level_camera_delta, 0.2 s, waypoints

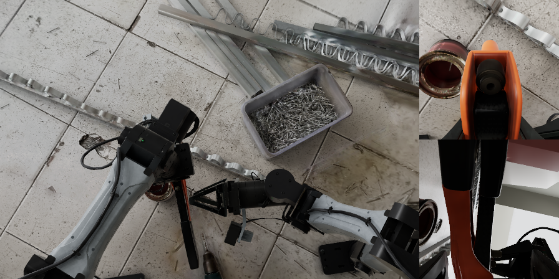R -24 883 66, -99 12 -7, -10 -97 -21, 66. L -74 886 126, 13 99 -2, 97 -12 19, 30. Camera 1049, 0 98 21, 100 0 0

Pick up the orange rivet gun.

R525497495480507497499 L503488503503500497470
